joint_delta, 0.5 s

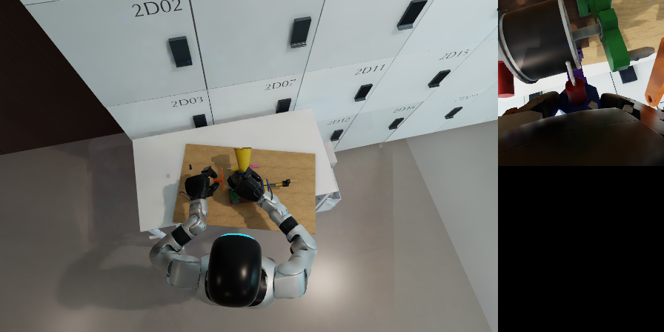R joints -34 -24 48 15 -104 4 -28, 365 17 120, 77 18 -60, -6 97 22, 41, tips -28 59 137, -29 108 128, -55 42 57. L joints -15 38 -36 -24 18 56 24, 333 118 117, 48 -58 -66, 87 19 46, 14, tips 24 71 127, 29 94 125, 56 43 50. Camera -14 -21 1181, 36 2 -93, 8 -100 1

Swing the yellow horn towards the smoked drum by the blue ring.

R500500501500501501500459i500500500m500500500 L493487497509497501497486i500500500
